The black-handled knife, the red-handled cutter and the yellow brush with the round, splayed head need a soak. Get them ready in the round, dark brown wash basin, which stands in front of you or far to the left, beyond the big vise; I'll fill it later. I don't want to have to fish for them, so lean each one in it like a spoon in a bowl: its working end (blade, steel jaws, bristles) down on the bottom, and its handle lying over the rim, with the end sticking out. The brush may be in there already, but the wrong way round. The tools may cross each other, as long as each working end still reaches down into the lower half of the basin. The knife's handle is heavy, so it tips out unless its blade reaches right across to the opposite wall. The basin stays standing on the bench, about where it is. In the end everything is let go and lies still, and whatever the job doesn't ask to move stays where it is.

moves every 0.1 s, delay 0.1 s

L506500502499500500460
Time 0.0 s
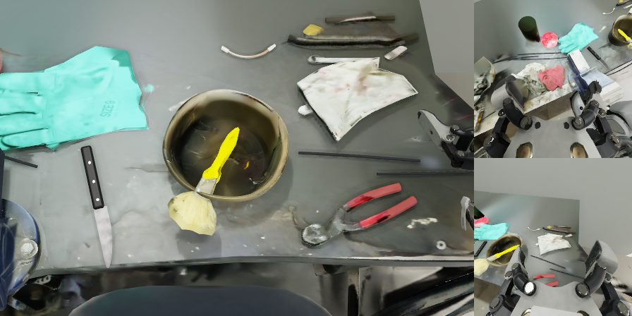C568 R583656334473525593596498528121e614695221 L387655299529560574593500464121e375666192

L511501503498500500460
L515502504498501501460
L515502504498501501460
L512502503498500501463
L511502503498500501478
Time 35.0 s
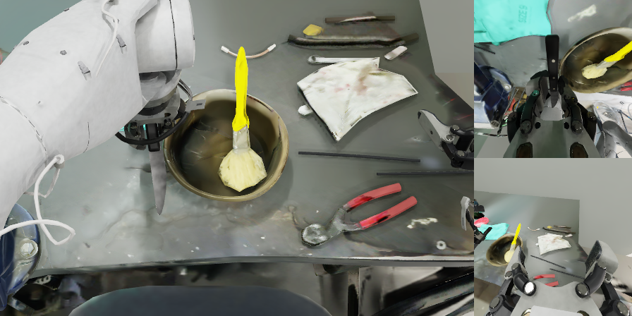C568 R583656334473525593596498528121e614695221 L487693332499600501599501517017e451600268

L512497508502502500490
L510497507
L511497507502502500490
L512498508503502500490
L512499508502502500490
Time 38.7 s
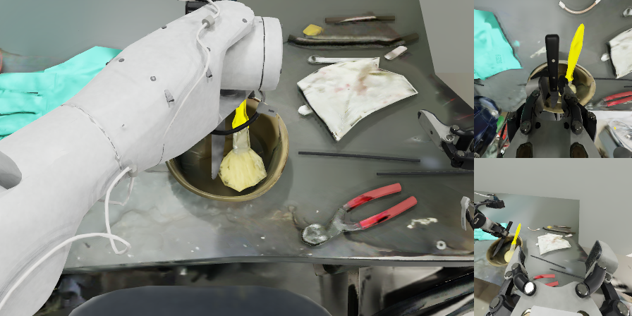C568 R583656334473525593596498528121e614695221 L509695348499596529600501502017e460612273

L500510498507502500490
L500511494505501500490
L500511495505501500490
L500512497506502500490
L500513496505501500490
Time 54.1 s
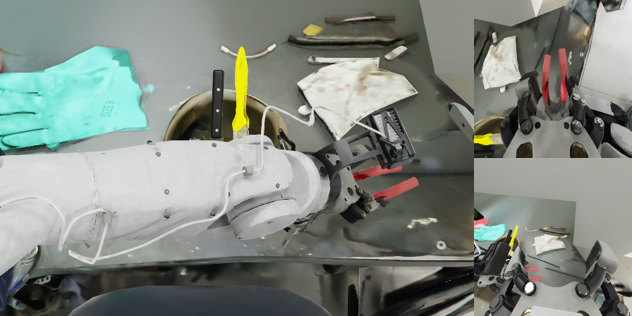C568 R591650334473525593596498528121e616692223 L565693317575561526532500405053e449621278

L491490502501504496490
L490491503501503496490
L489492502501504496490
L488493503501504496490
L488493504501504496490
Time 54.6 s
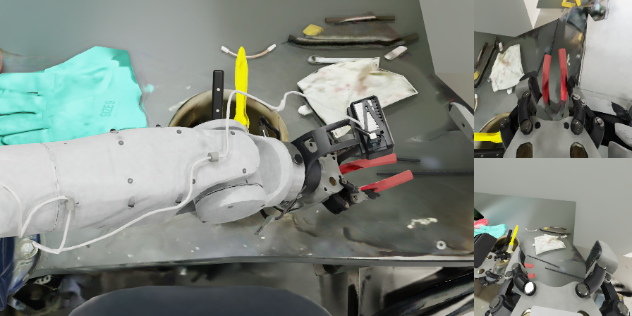C568 R591650334473525593596498528121e616692223 L561687318581554521525500403053e441620279

L488493503501504496490
L488494503501504496490
L487496503500504497490
L486498504500504497490
L485498505500505497490
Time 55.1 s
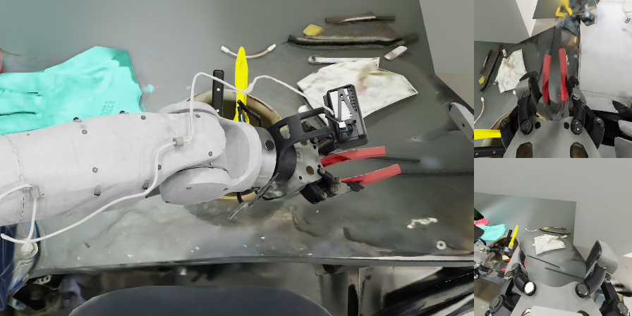C568 R591650334473525593596498528121e616692223 L555683319587548515517500401053e434620278

L485498505500505498490
L485498506500504497490
L486498505500504497490
L488500504500503498490
L488501504500503499490
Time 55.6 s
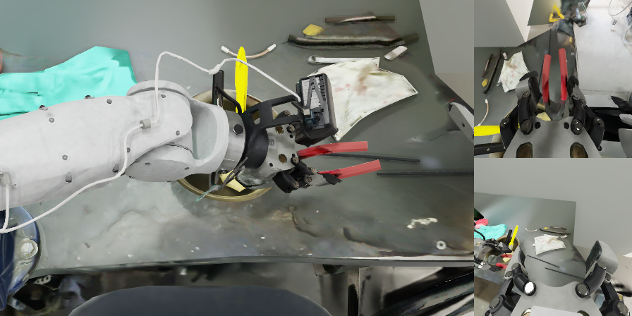C568 R591650334473525593596498528121e616692223 L548681321590543507508500400053e429622278

L487504504500505500490
L485504506500505500490
L485504506500504500490
L486504505500504500490
L488504504499504500490
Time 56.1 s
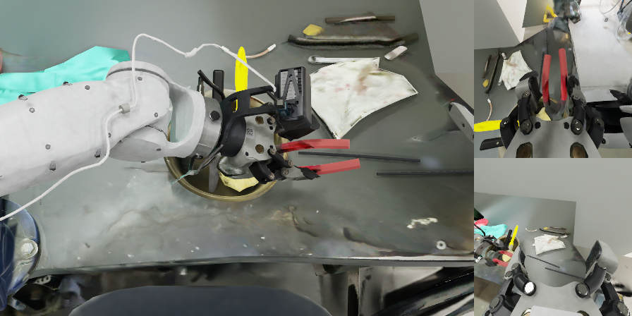C568 R591650334473525593596498528121e616692223 L542682322591542499499501400053e426623278

L489503504499503500490
L490503504500503500490e501499500
L494503503e503497500
L495504502500502502490
L495504501500503502490
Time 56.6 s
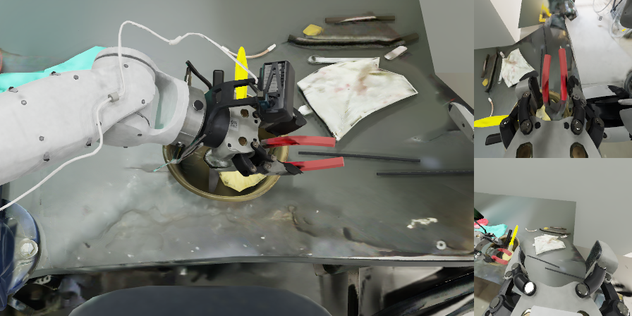C568 R591650334473525593596498528121e616692223 L537683323590542494493500400053e426624278

L494505502
L495505502500502501490
L495505501500503502490
L495504502
L496504501500502501490
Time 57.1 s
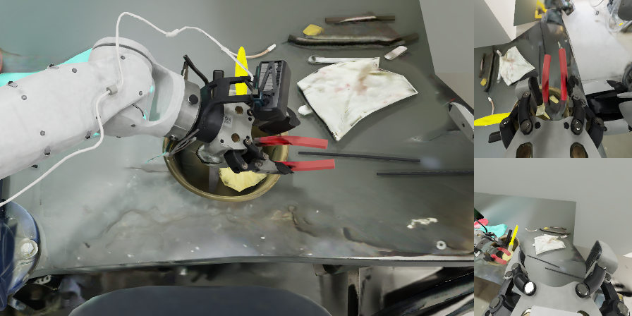C568 R591650334473525593596498528121e616692223 L535685324589545490489500401053e427625279

L495505501
L496505501500502501490
L496505500e506498500
L496504501500502501490e507497500
L495504501500503502490
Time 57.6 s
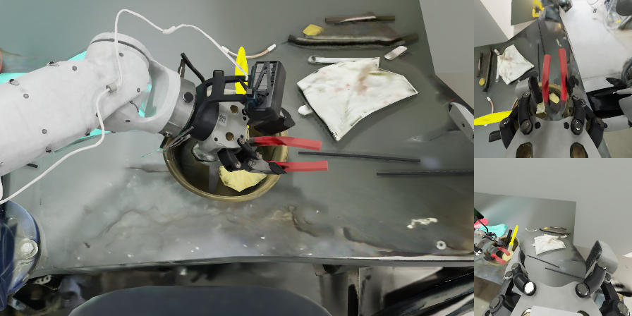C568 R591650334473525593596498528121e616692223 L533686324588546487485500401053e428625279

L495503502
L496504502500502501490
L496504501
L498503501
L499502499
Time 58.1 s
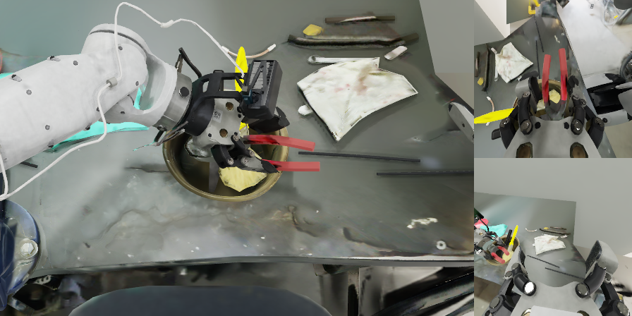C568 R591650334473525593596498528121e616692223 L531687325587547484482500402053e429626279

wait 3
L498507500499500497490
L497512501498500493490
L497510501498500496490
L497509501498499496490
L498510501499500494490e503509502
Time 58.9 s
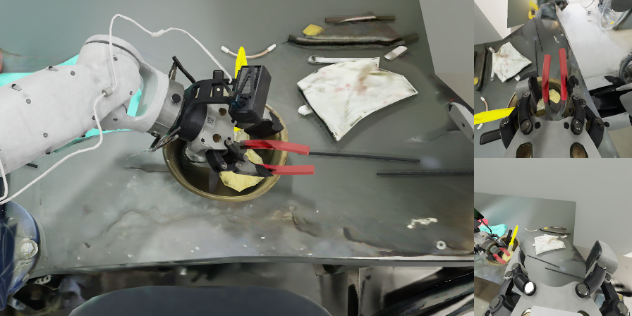C568 R591650334473525593596498528121e616692223 L530691325589541483481500402053e428631280

L497512501499500495490e506506502
L497513501499500496490
L497514501498500494490
L497514501498499495490
L498511500499499497490e510503501
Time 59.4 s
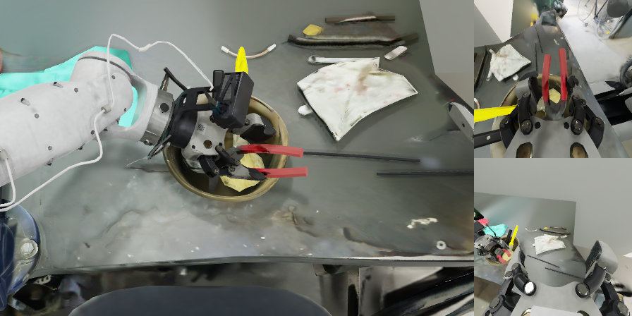C568 R591650334473525593596498528121e616692223 L528696325593532482481500402053e429636281

L499508501e513497502
L499510500
L499507500500500500490
L500504500500500499516
L500503500500500500516e507497501
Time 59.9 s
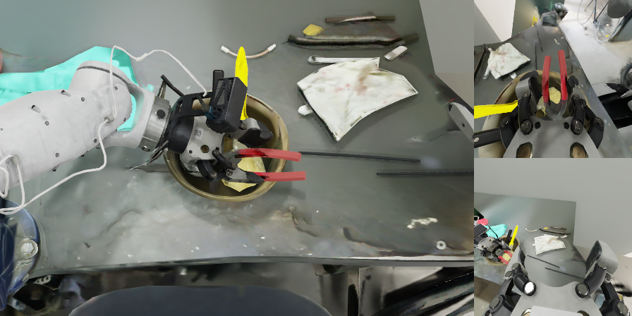C568 R591650334473525593596498528121e616692223 L528699325594528483482500402052e432637281

L500501500500500501513e507496500
L499503500
hold
hold
hold
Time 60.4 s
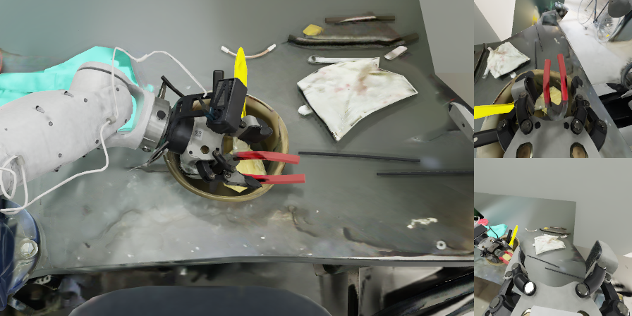C568 R591650334473525593596498528121e616692223 L528700325594529483482500402066e433637281

L500494500
L500487500500500499500
L499485500
L499490500500500499500e506489499
L499489500499500497500e507491500
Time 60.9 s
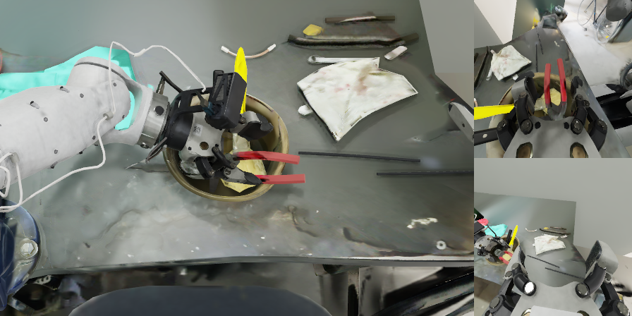C568 R591650334473525593596498528121e616692223 L528695325595527483482500402066e432634281

L497490500499501496500
L496487501499500495500
L496486502499500495500
L497485500499500495500
L498485501499500494500e503494499
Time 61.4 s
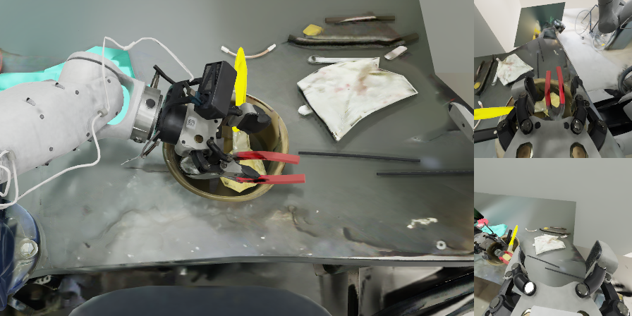C568 R591650334473525593596498528121e616692223 L527689325596519482481499402066e432632281

L497487501499500495500e505493500
L497490501500500496500
L496487501500500495500
L496486501499500494500
L497486501498500494500
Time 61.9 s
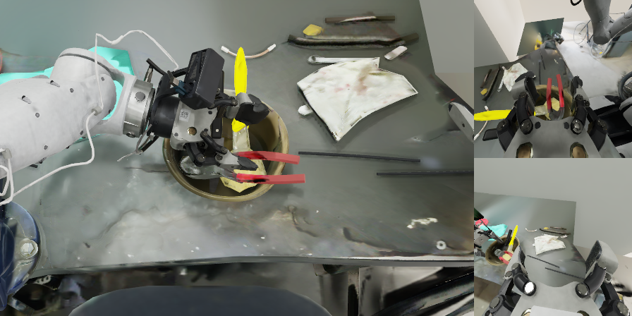C568 R591650334473525593596498528121e616692223 L525681326598509481481500402066e432631281

L497487501499499494500e502497500
L496486501499499494500e502496500
L498493499499500497500
L499498500
hold
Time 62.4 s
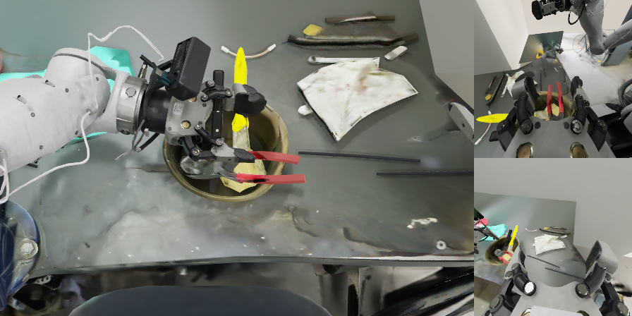C568 R591650334473525593596498528121e616692223 L524675326598500482482499402066e432630281

hold
hold
hold
hold
hold
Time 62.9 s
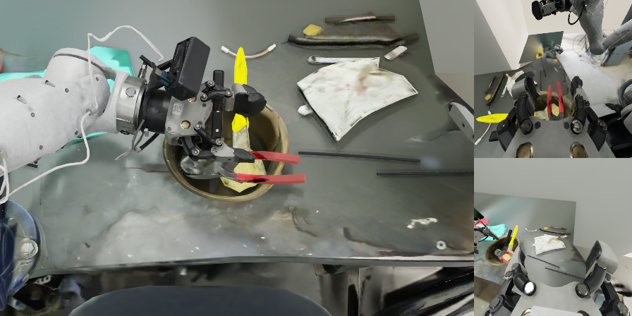C568 R591650334473525593596498528121e616692223 L524675326598499482482499402066e432630281

hold
hold
hold
hold
hold
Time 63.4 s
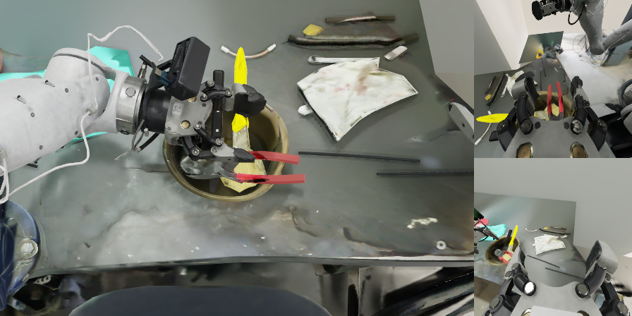C568 R591650334473525593596498528121e616692223 L524675326598499482482499402066e432630281

hold
hold
hold
hold
hold
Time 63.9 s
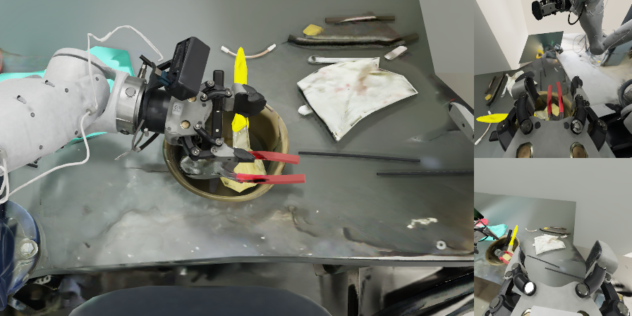C568 R591650334473525593596498528121e616692223 L524675326598499482482499402066e432630281

done
